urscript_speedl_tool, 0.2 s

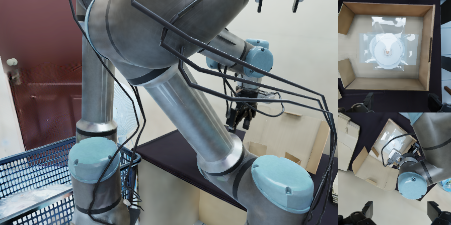R 301 -61 729, 9 88 46, -97 -1 22, 87. L 251 338 798, -8 99 8, -74 0 -67, 87. Camera 498, 0 31 95, 100 0 0

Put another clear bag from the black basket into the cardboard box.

halt
